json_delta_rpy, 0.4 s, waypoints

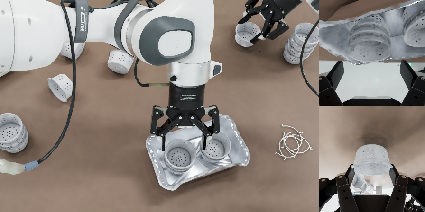R 712 -282 52, -27 58 -77, -90 -43 0, 68. L 321 -96 91, -59 -5 -80, 7 -100 1, 88. Camera 2 -2 867, 48 -4 -88, 4 -100 7

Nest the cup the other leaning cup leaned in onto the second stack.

{"right": {"position": {"x": -63.0, "y": 18.7, "z": 41.9}, "rotation": {"roll": -5.8, "pitch": 3.8, "yaw": 3.5}, "grip": 0.32}, "left": {"position": {"x": 31.6, "y": 71.8, "z": 29.0}, "rotation": {"roll": -6.7, "pitch": -9.7, "yaw": -5.1}}}
